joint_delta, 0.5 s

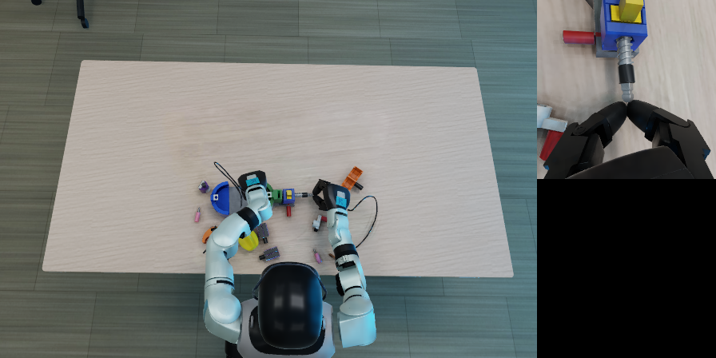R joints -38 -13 10 42 -43 6 -14, 370 -102 38, 22 50 -83, 96 1 26, 0, tips -9 80 122, -7 86 120, -47 42 56. L joints -78 20 -79 41 -21 55 3, 359 71 53, -23 -24 -94, 97 5 -25, 0, tips 8 78 122, 8 84 125, 46 40 54. Camera 59 57 1200, 30 0 -95, 3 -100 1

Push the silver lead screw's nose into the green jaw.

R516494497448496521526534t499492503i498506503 L497526502458496519500500t500500500
